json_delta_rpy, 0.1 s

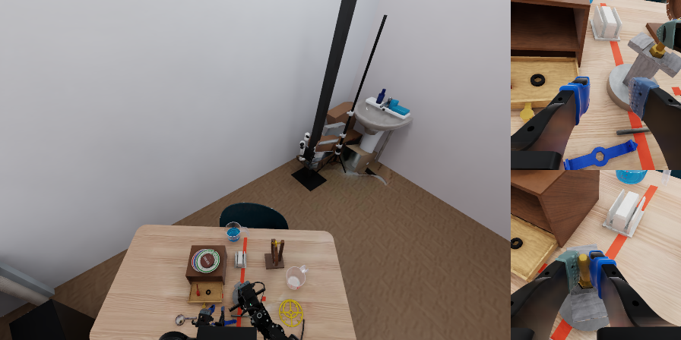R 274 -8 131, 75 44 -49, 50 -86 1, 10. L 193 86 126, 92 -21 -34, -15 -97 18, 35. Camera -54 -70 1204, 71 1 -71, 2 -100 1

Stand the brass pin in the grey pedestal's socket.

{"right": {"position": {"x": 0.3, "y": 0.7, "z": -0.7}, "rotation": {"roll": 0.1, "pitch": -0.2, "yaw": 0.0}, "grip": 0.00}, "left": {"grip": 0.38}}
